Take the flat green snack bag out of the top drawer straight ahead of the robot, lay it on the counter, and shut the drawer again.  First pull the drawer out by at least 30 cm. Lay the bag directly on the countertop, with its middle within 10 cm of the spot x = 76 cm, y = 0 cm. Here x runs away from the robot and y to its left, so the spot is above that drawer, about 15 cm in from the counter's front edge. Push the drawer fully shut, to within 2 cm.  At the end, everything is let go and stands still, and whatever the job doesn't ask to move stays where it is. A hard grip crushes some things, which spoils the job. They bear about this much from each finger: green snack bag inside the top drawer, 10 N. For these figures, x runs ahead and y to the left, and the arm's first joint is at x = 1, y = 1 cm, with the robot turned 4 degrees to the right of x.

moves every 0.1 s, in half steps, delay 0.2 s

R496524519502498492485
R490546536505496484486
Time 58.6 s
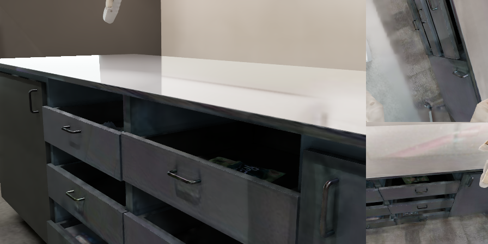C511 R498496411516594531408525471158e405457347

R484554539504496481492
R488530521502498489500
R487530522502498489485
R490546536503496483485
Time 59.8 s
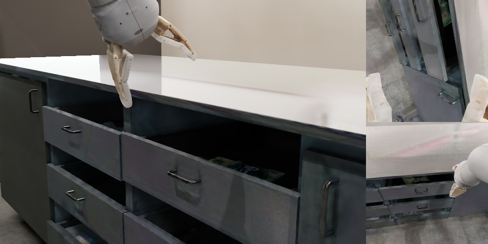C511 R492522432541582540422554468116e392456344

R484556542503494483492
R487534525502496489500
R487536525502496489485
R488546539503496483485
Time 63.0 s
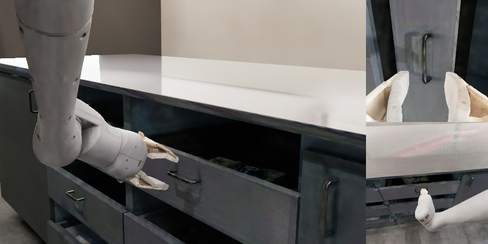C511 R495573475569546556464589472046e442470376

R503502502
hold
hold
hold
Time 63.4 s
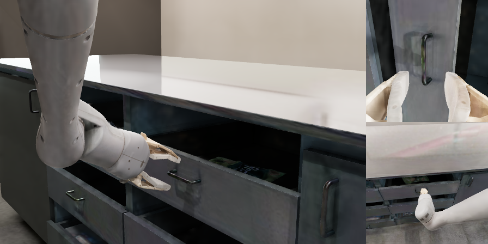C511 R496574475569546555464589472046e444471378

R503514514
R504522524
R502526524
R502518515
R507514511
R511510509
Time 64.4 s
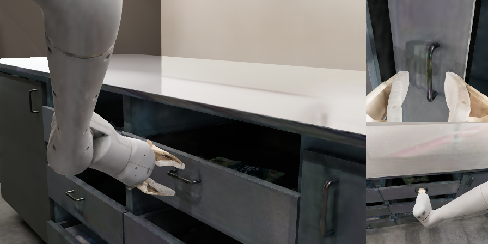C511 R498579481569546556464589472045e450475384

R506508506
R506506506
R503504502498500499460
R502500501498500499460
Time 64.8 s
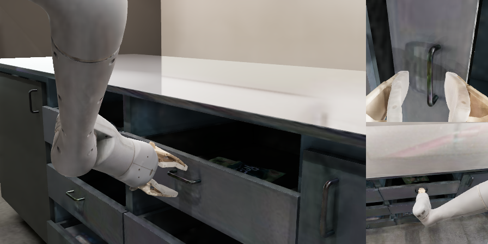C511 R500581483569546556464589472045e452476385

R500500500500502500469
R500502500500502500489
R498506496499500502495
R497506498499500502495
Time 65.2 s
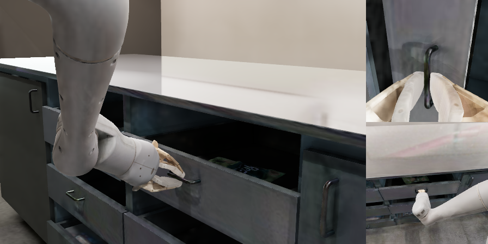C511 R500580483570545555465589472005e452476385

R497506498499500502495
R498506496
R498506496
R498506499
R498506499
R497506498
R497506498
R499506497
R498506499
R497506498
R497506498
R498506499
R498506499
R499506497
R478502482
R458500468498500503495
R446500458493498508495
R445502455490498513495
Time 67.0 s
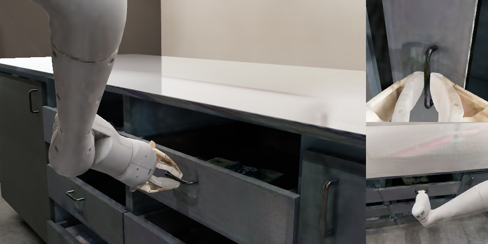C511 R498580481570546555464589471005e450475384

R442502453489500514495
R442502453489500514495
R442502453489500514495
R442502453490500513496
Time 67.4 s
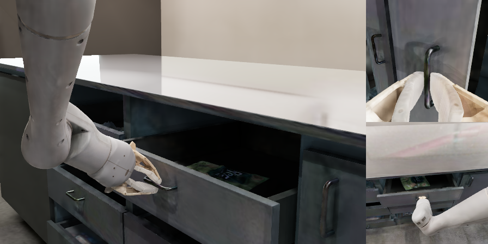C511 R485580471565557551455582465005e440469376

R443502454490498513496
R443502454489498514496
R442502453489500514496
R442502453490500513496
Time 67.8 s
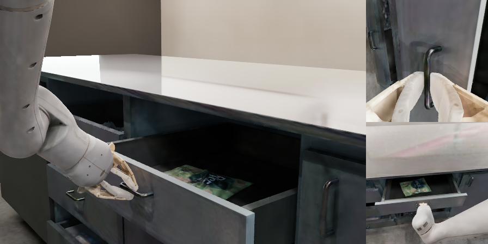C511 R473581462558567546447574458005e428463369

R442502453490500513496
R442502453489500514496
R442502453489500514496
R444500453490500513496
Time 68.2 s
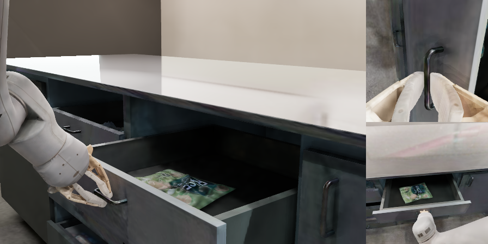C511 R461581453550576540440565453005e415459363

R444500453488500512496
R444500453488500512496
R446500454490500513496
R450500459491500511496
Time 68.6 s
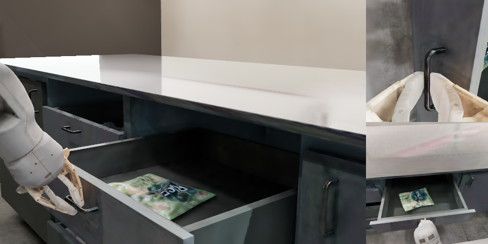C511 R449582443542584534434554448004e402457358

R470500473494500506496
R477498477495500504496
R475500476494500506496
R477498477495500504496
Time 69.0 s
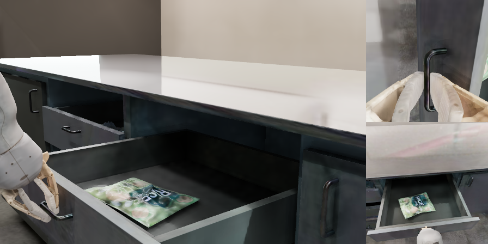C511 R440582437535589530430546445004e391456354

R482498483495500504496
R486498485
R489498487497502501496
R493498489497500501496
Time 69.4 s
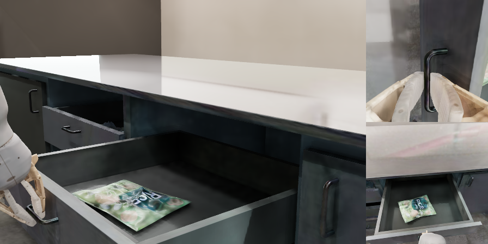C511 R436583433532591527429542444004e385455353

R493498491497500501496
R493498491
R493498491497500501496
R493498491
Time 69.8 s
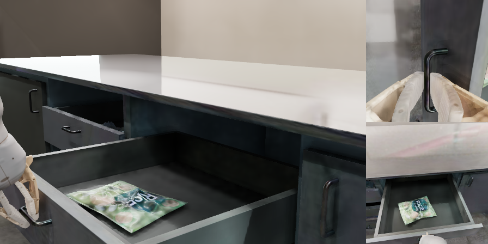C511 R434583432530592526428540443004e382455353

R497498493
R500498496
hold
hold
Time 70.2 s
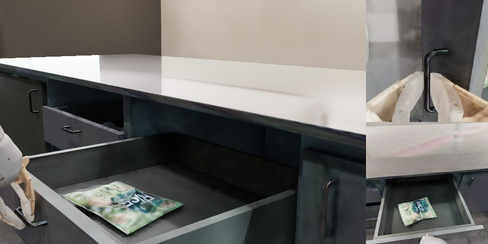C511 R433583431529592525428539443004e380455352

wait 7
R503498499498502499517
R503498499498502499517
R497500505502500501512
R497500505
hold
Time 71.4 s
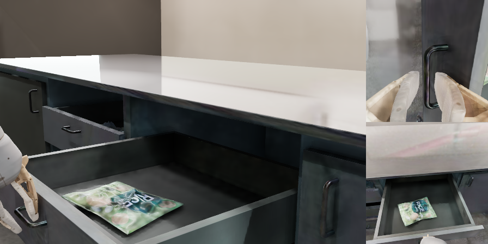C511 R433583430531592524428539443019e379456352

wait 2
R490470497497500505500
R485442491495500509500
R497456493498502503505e454506479
R511440504498502503505
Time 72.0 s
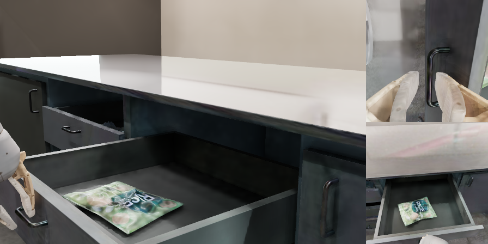C511 R431577429526594522427534441020e376456350

R513410513494500506500
R531428535496498507531
R543464549495494509531
R541486548493492512518
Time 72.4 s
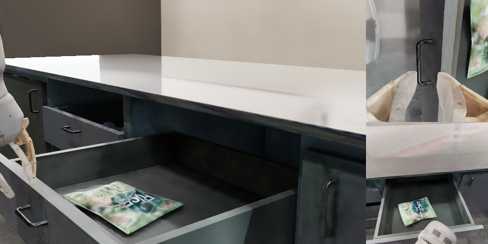C511 R434563432524595518426530440037e376456348

R542494551493492512534
R545500553492492509531
R546502556492492509518
R525504536496496507500
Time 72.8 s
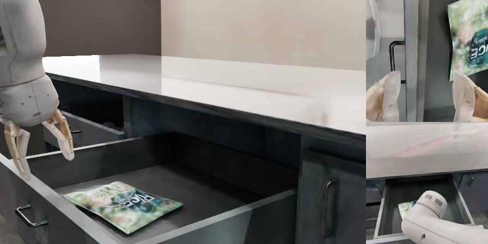C511 R444560442517598514427522435082e397456353

R527504537496496507531
R542498544493492508530
R546502556494490510517
R528504535496496507500
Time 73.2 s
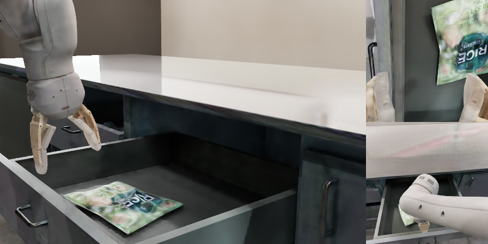C511 R452560450512599510429516431113e414458360

R526508534493496508533
R542506544492492509533
R544510555492490509519
R537534543494494506512
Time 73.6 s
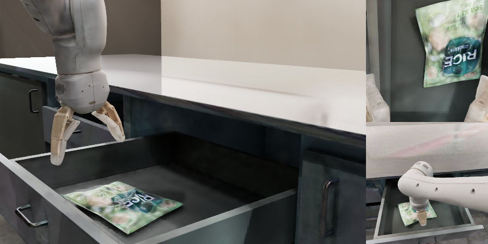C511 R459560459506600506432508427144e428462368

R525558536497496505510
R516546519497498505505
R505548508
R501554503
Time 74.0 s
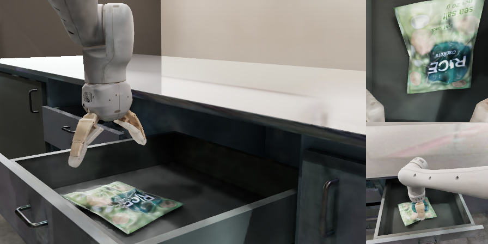C511 R465567465502600504434504425156e439467377

R498554499
R497532501
R497526501
R499528502
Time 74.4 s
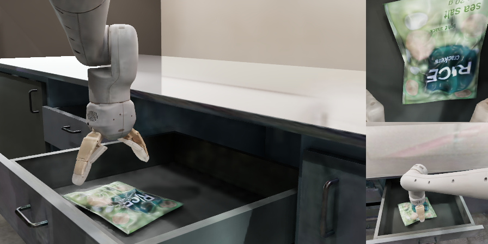C511 R466576466501600503433503425156e443469380

R497528501
R497524501
R497520501
R497516501
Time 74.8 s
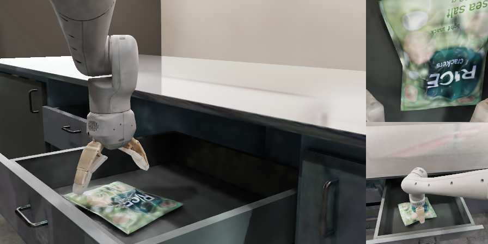C511 R466581466501600503433503425156e445470382

R499514502
R499514502
R498514499
R498514499
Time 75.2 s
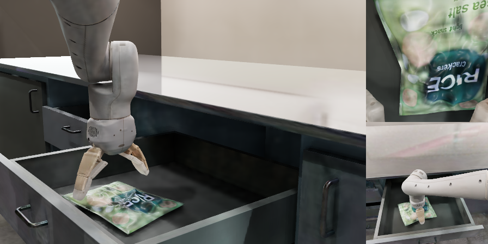C511 R466583466501600503434503425156e446471382

R500510500
R500506500
hold
hold
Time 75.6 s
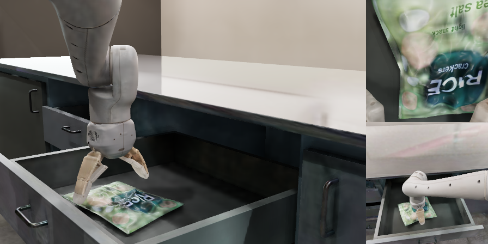C511 R466585466501600503434503425156e447472383

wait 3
R500522500
R500542500
R498542499
R498534499
R498520499
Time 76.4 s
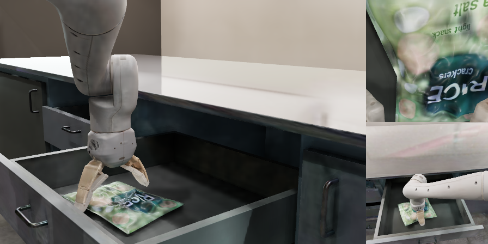C511 R466591466502600503434503425156e449473385

R498512499
R494492494512500488485
R490476489522500478485
R482462475527500474460
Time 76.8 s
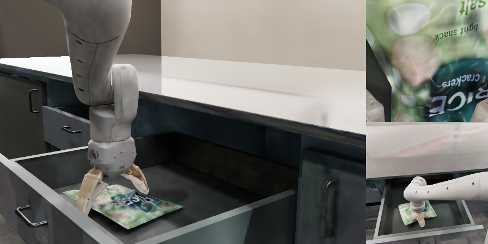C511 R465594466504600507434508425150e447472383

R476466467527500474467
R485474475527500474466
R494480487527500474482
R507482504527498474492
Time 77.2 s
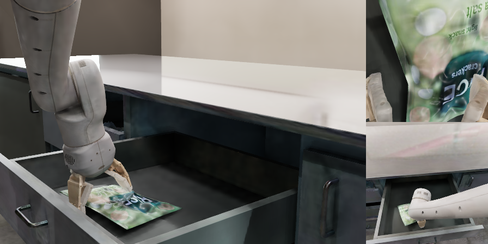C511 R461588462522594527437535430104e435465373

R519480519527498474500
R522482522526500476500
R521482524526500476500
R524486526524500475500
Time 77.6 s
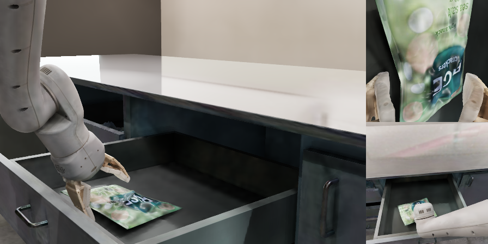C511 R465584465539580545447560440096e429463368

R526488530525500478500
R536500538520502482474
R544512543514506488474
R532514540511506493486
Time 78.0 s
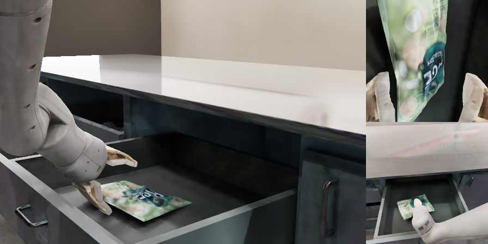C511 R472580472553562558459578453084e435467370

R534518537504506498474
R544520543500508500476
R541518541500508500487
R541512541499506502493
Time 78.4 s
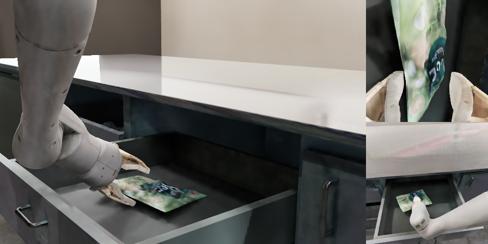C511 R480583481558558558460582459048e446474377

R548506545499506502495
R542504539502506501500
R542504539502506501500
R548502540500506500500
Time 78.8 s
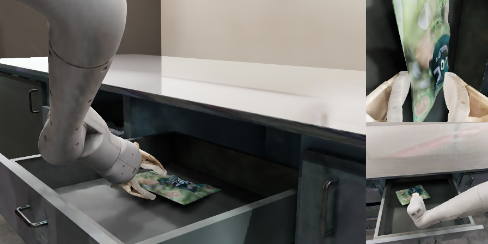C511 R489585489560558556458582460043e453478385

R532502528
R526502523
R528498524
R526500523
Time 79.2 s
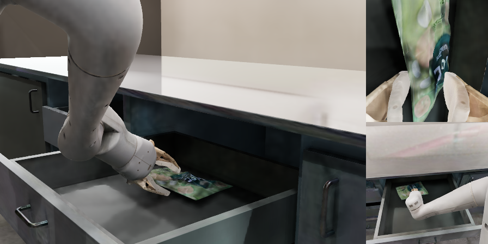C511 R496585495561558554457582461043e457481389

R513500513
R511500509500502500486
R514498511500502500486
R514498511500502500493
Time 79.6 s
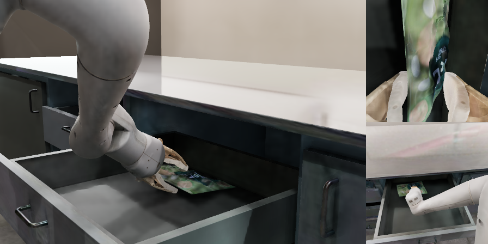C511 R500585498561558554457582462039e458483391

R511498509
R509498508
R509500508
R509500508
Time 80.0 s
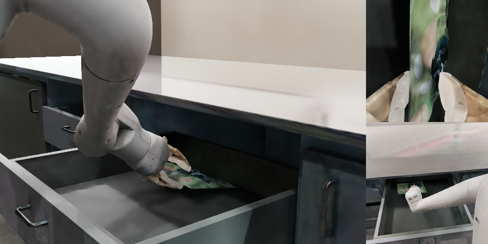C511 R502585500562558554457582462029e459483393

R508498507
R507498504
R503500502
hold
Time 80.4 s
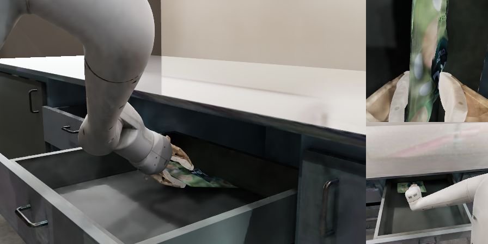C511 R504585502562558554457582462029e460484394

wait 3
R502498501500500500495
R502498501500500500495
R500500500500500500495
R498500499500500500495
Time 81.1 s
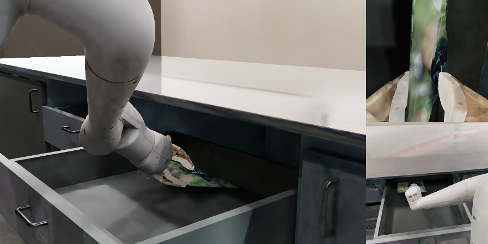C511 R504585502562558554457582462026e460484394

R500500500500500500495
R500500500500500500495
R500500500500500500495
R500500500500500500495
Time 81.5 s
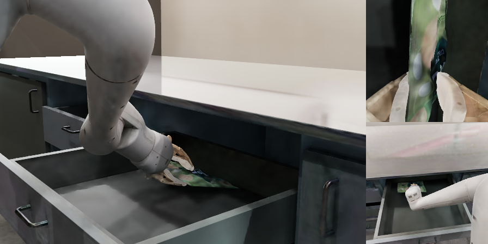C511 R504585502562558554457582462022e460484394

R500500500500500500495
R500500500500500500495
R500500500500500500507
hold
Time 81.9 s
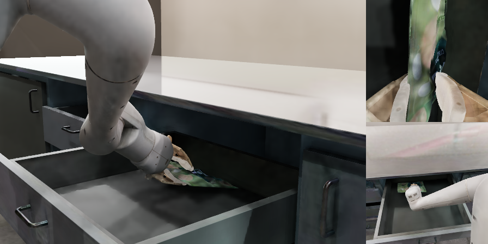C511 R504585502562558554457582462019e460484394

R500496500
R498492499
R498488499
R498484499
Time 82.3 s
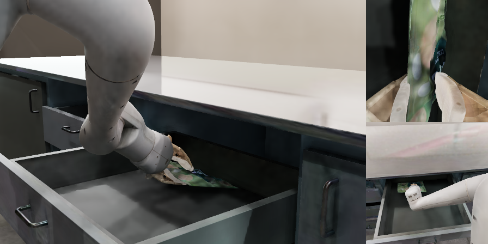C511 R504584502562558553456582462019e460484394

R486474489
R473466479
R463460468
R454458463
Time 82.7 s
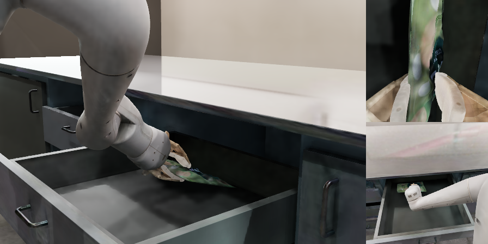C511 R501581500561558553456581461018e456480391

R456460464501502498500
R456460464
R454460461
R457460463501502498500
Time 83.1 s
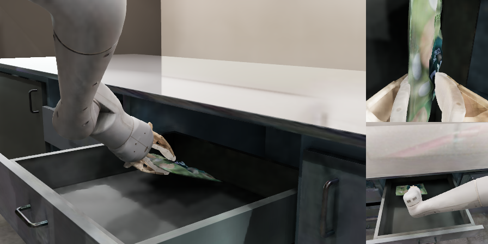C511 R493575493562558553456581462018e450475384

R455460462
R453460462501502498500
R456460464
R456460464501502498500
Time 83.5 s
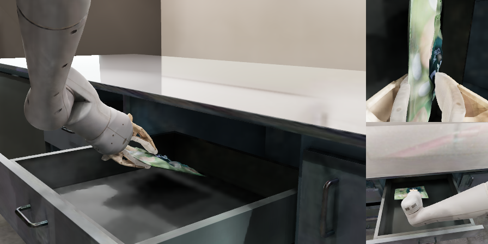C511 R483568485562559552455581462018e440468377

R453458462
R456458464501502498500
R457440463
R455422459502502497500
